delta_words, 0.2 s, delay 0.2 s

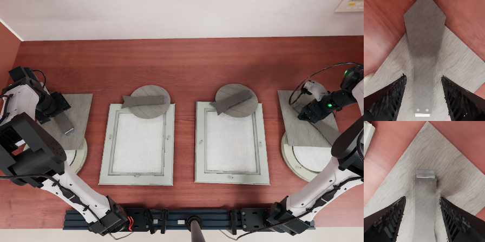R 465 758 311, -19 98 9, 81 10 58, 67. L -492 749 312, -23 97 12, 76 10 64, 66. Camera 795, -1 94 34, 100 2 0

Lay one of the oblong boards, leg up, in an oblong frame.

R down 2 tipaway 0 close 1 L right 3 down 11 near 6 tipnear 1 tipright 1
